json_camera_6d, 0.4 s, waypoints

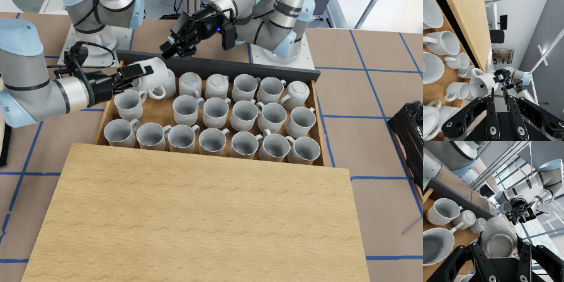R -179 -175 732, 67 -37 64, 61 -20 -76, 74. L -117 -232 712, -74 63 -23, -5 -39 -92, 26. Camera 795, 7 -49 -87
{"right": {"position": [-0.179, -0.175, 0.732], "rotation": [-0.412, -0.907, -0.089, 0.614, -0.204, -0.763], "gripper": 0.074}, "left": {"position": [-0.117, -0.232, 0.712], "rotation": [0.671, 0.668, -0.322, -0.053, -0.390, -0.919], "gripper": 0.026}}

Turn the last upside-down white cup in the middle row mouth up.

{"right": {"position": [-0.181, -0.178, 0.724], "rotation": [-0.435, -0.829, -0.353, 0.517, 0.091, -0.851], "gripper": 0.033}, "left": {"position": [-0.121, -0.238, 0.708], "rotation": [0.671, 0.668, -0.321, -0.050, -0.391, -0.919], "gripper": 0.026}}
